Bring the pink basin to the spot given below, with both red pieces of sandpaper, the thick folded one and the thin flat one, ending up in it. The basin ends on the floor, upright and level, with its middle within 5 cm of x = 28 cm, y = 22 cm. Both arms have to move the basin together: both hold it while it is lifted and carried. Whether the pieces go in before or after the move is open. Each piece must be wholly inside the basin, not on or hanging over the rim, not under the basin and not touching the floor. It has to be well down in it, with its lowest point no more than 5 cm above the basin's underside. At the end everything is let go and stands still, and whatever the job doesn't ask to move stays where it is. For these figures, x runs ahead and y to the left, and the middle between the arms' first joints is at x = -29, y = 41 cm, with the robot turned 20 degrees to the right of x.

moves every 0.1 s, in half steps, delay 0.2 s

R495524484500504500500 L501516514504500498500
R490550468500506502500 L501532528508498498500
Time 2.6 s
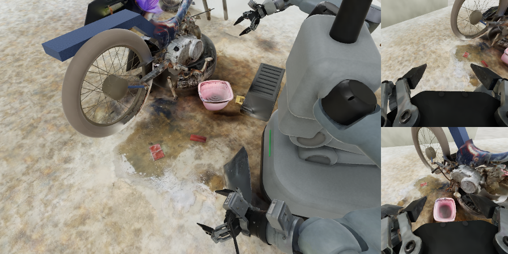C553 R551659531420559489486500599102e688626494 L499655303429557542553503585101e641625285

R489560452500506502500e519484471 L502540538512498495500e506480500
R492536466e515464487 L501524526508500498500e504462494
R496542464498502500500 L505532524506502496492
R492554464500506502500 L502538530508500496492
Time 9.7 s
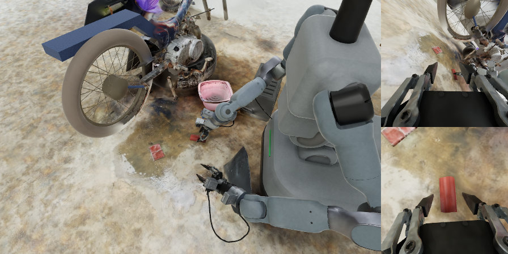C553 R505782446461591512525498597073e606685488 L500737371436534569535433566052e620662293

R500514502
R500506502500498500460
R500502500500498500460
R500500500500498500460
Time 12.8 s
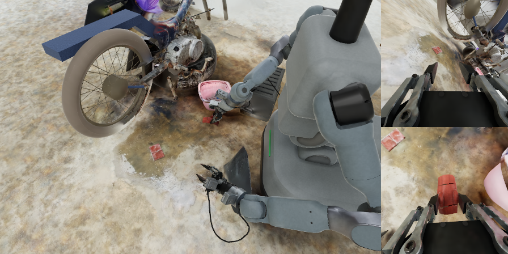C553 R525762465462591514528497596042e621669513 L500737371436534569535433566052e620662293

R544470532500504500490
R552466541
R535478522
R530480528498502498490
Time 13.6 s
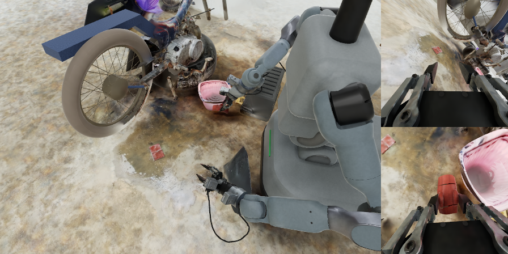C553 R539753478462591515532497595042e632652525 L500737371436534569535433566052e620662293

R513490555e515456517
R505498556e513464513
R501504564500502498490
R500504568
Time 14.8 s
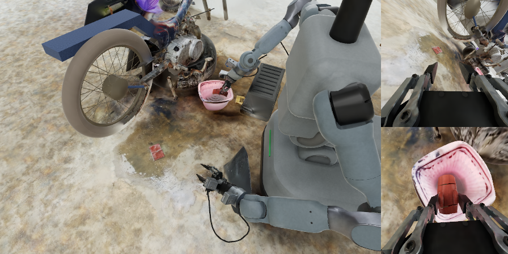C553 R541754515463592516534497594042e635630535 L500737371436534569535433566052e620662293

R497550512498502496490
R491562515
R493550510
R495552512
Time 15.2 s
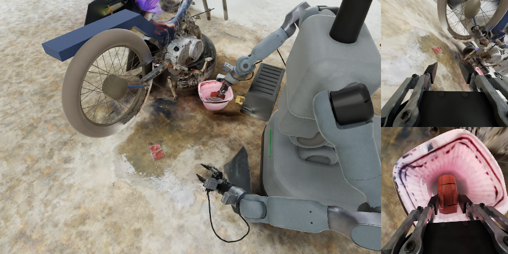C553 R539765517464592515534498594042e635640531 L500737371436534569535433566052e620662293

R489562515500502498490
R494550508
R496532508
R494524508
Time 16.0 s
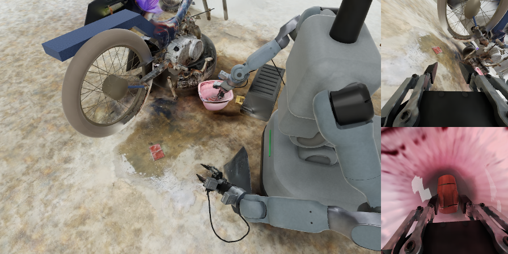C553 R536781520466593516536497593042e631652525 L500737371436534569535433566052e620662293

R498500500500500500513
R502502500500500500505
hold
hold
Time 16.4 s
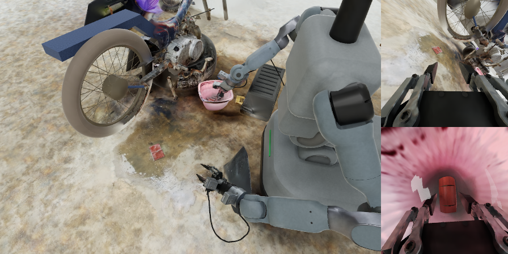C553 R536781520466593516535497593056e631653525 L500737371436534569535433566052e620662293

hold
R506472494
R511440489500500502500
R511422487
R511422483500498504500
R511422481
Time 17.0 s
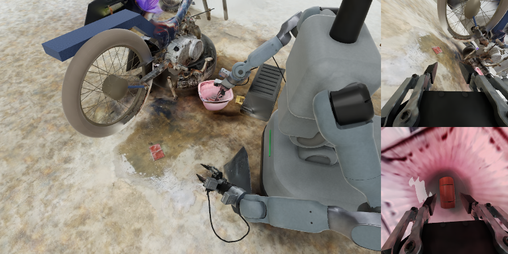C553 R538774520466593516536497593057e633647528 L500737371436534569535433566052e620662293

R513424481
R511422483500498502500e517440519
R511422483502498504500e513436519
R507454488
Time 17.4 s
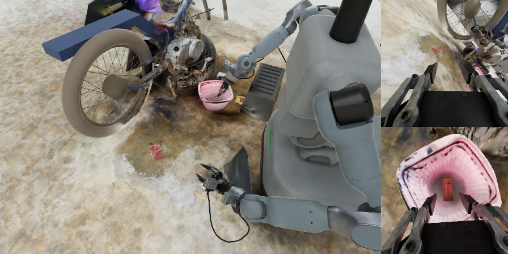C553 R540758517465592516536497593057e636635533 L500737371436534569535433566052e620662293

R503486490
R504500496
hold
hold
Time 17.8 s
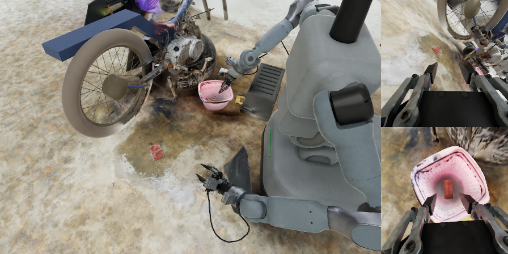C553 R541750516463591517535497594057e637628535 L500737371436534569535433566052e620662293

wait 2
R494496470498496502500
R489492442498490504500
R486490423498488504500
R489492444500492502500
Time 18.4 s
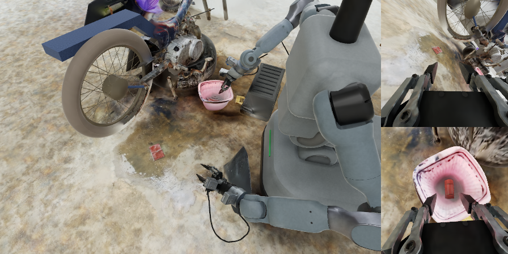C553 R541750512462591516533497594057e638629535 L500737371436534569535433566052e620662293

R481494445498492504500
R473496439498488506500
R470496425498488506500
R482496453500492504500e499538482
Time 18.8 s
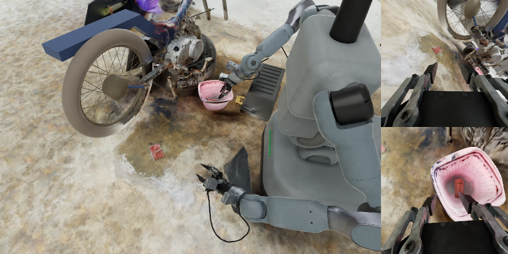C553 R538749500459590513527498596057e638635532 L500737371436534569535433566052e620662293

R472500455498492504500
R458506454500490504500
R449510443498488506500
R466506464500492504500
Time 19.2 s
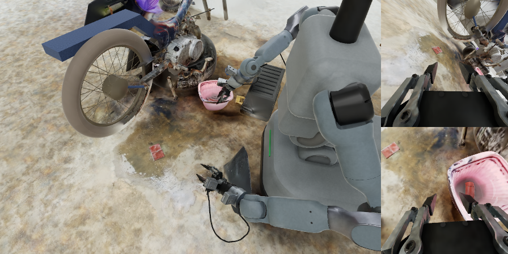C553 R533749490456589510520499598057e637644529 L500737371436534569535433566052e620662293

R466508466500492502500
R452510458500488504500e461532490
R443512449498486506500e451534489
R460508466500490504500
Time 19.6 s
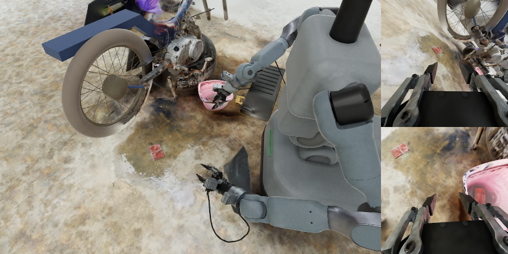C553 R525751481453588506513500599057e633653524 L500737371436534569535433566052e620662293

R462510464500492504500
R452512456500490506500
R445514447498486506500e447526487
R462510466500490504500e452508501
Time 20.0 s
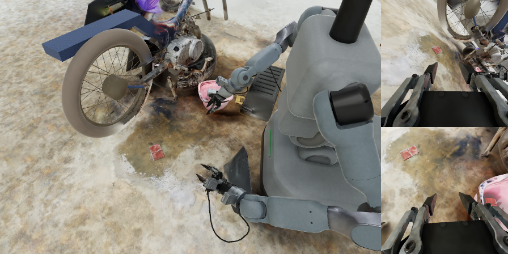C553 R516753472449586503506500600057e626659522 L500737371436534569535433566052e620662293

R460508470502490504500
R452510456500488504500
R445512447498488504500
R460510466500492504500
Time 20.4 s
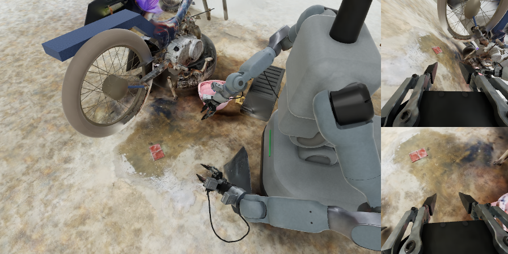C553 R508755464447585498498501600057e617663520 L500737371436534569535433566052e620662293

R462510466500492504500e452504495
R454512458500488504500e441504491
R443510449500486506500
R460508466500490504500
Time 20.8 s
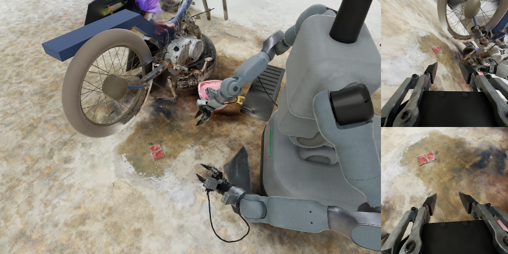C553 R499757455445583494491501600057e609667516 L500737371436534569535433566052e620662293

R462512466500490502500
R452514460502488504500e443504483
R445512449500488506500e437504477
R462508468502492504500
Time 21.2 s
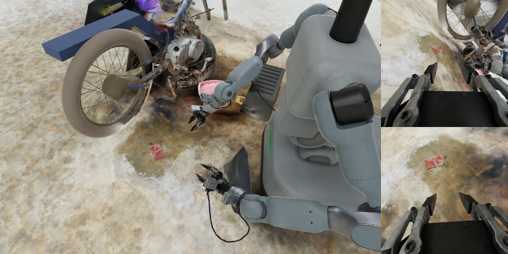C553 R490759447443581489483501599057e600669512 L500737371436534569535433566052e620662293

R462510468502490504500
R452512458500488504500
R443512451500488506500
R458508468500492504500
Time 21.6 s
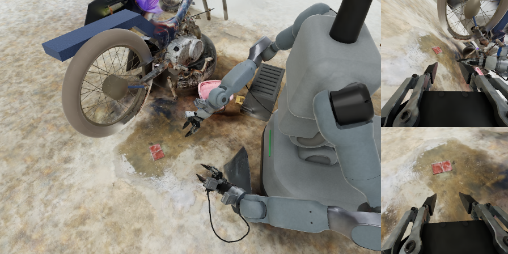C553 R482761438442580485476501597057e591671508 L500737371436534569535433566052e620662293

R462510470500490504500e453494482
R452512462502488504500e445492475
R447512453502488504500
R460508466500492504500
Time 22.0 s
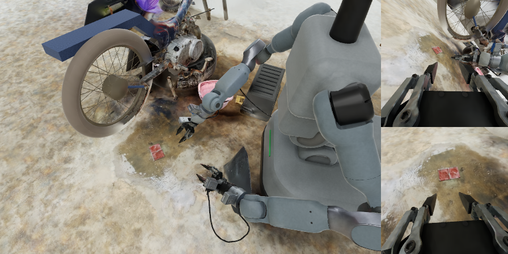C553 R475763431440578481470500595057e583671503 L500737371436534569535433566052e620662293

R467510478502492504500
R469510480502492504500
R471504476500494504500
R477504483500496502500
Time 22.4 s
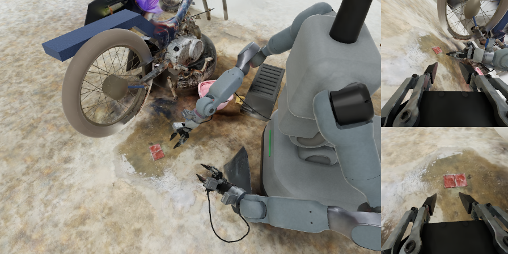C553 R467765423440577477463499593057e575671497 L500737371436534569535433566052e620662293

R479504487502496502500
R481502489
R485502489500496502500
R489502491e482490497
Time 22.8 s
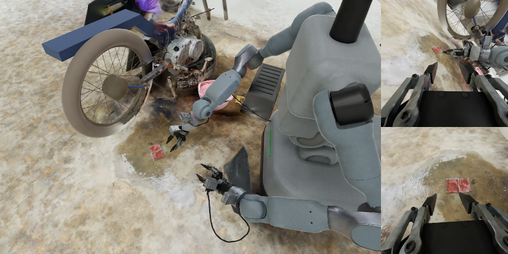C553 R462766419439575475460498592057e570671492 L500737371436534569535433566052e620662293

R490500495e482490497
R490498495502496502500
R490500493
R490502495
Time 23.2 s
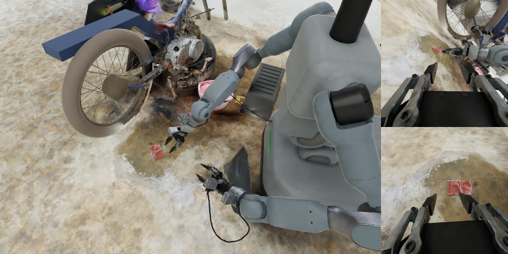C553 R460767417439575473458499591057e567670491 L500737371436534569535433566052e620662293

R492500494
R494498498
R496498500
R496498498
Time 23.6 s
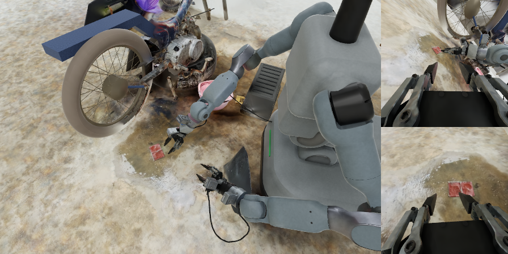C553 R459767416439575473458498591057e566670490 L500737371436534569535433566052e620662293

R498496498
R498498498
hold
hold
hold
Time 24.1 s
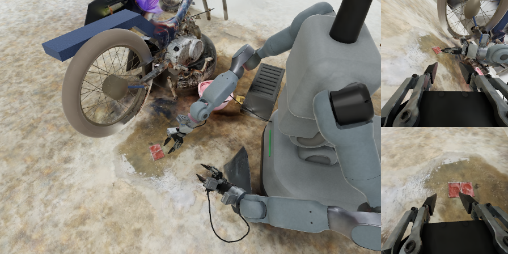C553 R458767416439575473457498590057e566670489 L500737371436534569535433566052e620662293

R490528497500500500493
R482556495500500500493
R488548501502502498495
R488554509502504498492
R482562501500502500493
R492552500502502498495
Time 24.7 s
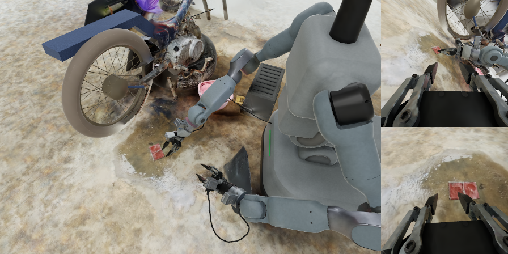C553 R455774414439574473457498590050e563671482 L500737371436534569535433566052e620662293

R503540510
R502532508
R506528504
R506522504
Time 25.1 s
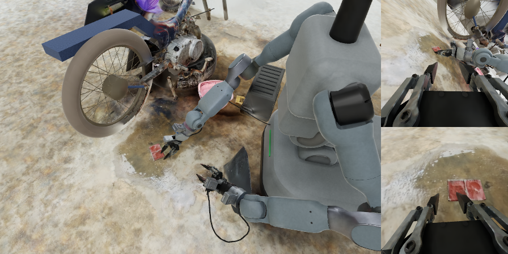C553 R452782414439574474458498591044e561673474 L500737371436534569535433566052e620662293

R504514504
R504510502
R506506500500500500460
R506506500500500500460
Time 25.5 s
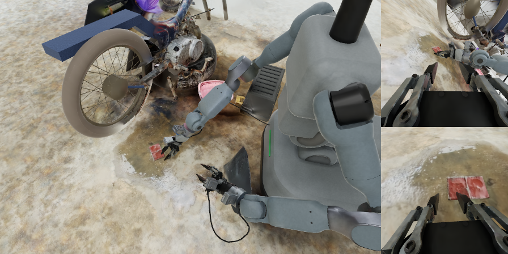C553 R452785414439575474458498591044e560673471 L500737371436534569535433566052e620662293

R506506500500500498467
R506506502500500498487
R504504500500500500492
R504504500500500500492
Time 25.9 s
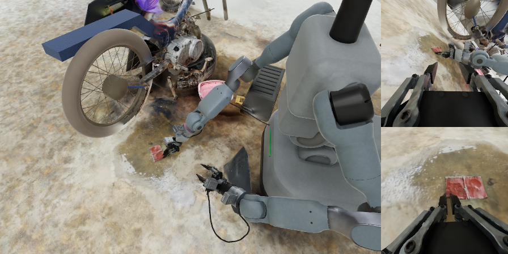C553 R453786414439574474458498591009e560673471 L500737371436534569535433566052e620662293

R504504500500500500492
R506486502
R510468503
R506454502
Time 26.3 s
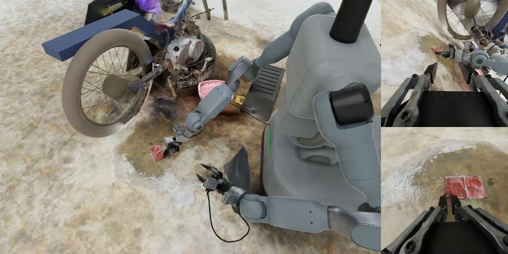C553 R453786414439575474458498591009e561673472 L500737371436534569535433566052e620662293

R502446496
R498462492
R492478494
R492490496
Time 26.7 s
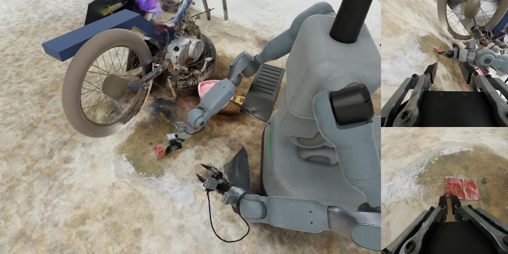C553 R456780415440575474458498591009e563673480 L500737371436534569535433566052e620662293

R492492500
R492492500
R492492500
R492492500
